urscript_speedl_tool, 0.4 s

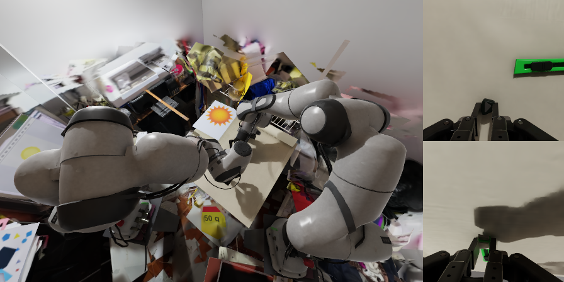R 132 847 410, -38 70 -60, 85 0 -53, 18. L 100 830 261, -3 100 0, 57 2 82, 17. Camera 864, -1 85 52, 100 1 0

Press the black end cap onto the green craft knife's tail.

speedl(in_tool([0.000, 0.000, 0.000, 0.00, 0.00, 0.00]), a=5) # right
rq_move(255) # right
speedl(in_tool([0.067, -0.024, 0.013, 0.02, 0.01, 1.67]), a=5) # left
rq_move(255) # left
